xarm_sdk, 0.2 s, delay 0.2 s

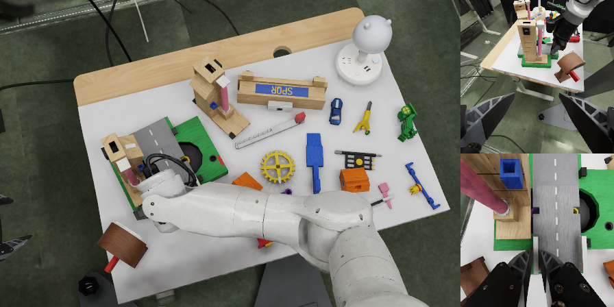R 385 29 67, 25 6 -97, 22 -97 0, 8. L 389 319 221, 17 -60 -78, -96 -27 0, 80. Camera 83 -37 1230, 31 -8 -95, -26 -96 0
right.set_servo_cartesian([384.6, 29.3, 67.1, -179.9, -15.1, 12.9])
right.set_gripper_position(82)
left.set_servo_cartesian([388.5, 319.3, 221.4, -179.8, -38.6, -74.7])
left.set_gripper_position(850)

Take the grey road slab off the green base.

right.set_servo_cartesian([385.2, 29.3, 72.7, -179.9, -12.7, 12.8])
right.set_gripper_position(0)
left.set_servo_cartesian([388.6, 319.5, 221.5, -179.8, -38.6, -74.7])
